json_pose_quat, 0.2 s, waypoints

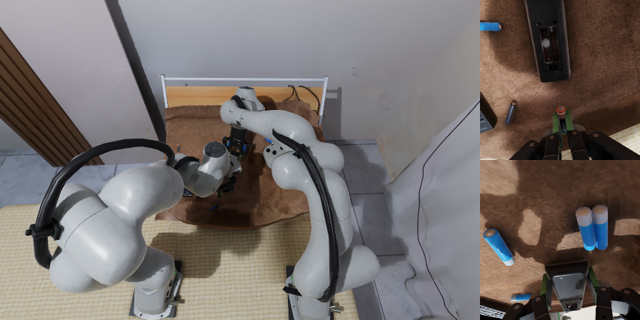R 534 25 16, -49 12 -86, -24 -97 0, 50. L 328 75 68, 0 0 -100, -25 -97 0, 9. Camera -121 -5 1112, 51 0 -86, 4 -100 2
{"right": {"position": [0.534, 0.025, 0.016], "rotation": [0.031, -0.958, 0.117, 0.259], "gripper": 0.050}, "left": {"position": [0.328, 0.075, 0.068], "rotation": [0.000, 0.992, -0.124, 0.002], "gripper": 0.009}}

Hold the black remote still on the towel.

{"right": {"position": [0.535, 0.025, 0.015], "rotation": [0.031, -0.958, 0.118, 0.258], "gripper": 0.010}, "left": {"position": [0.358, 0.066, 0.068], "rotation": [-0.001, 0.992, -0.124, 0.001], "gripper": 0.000}}
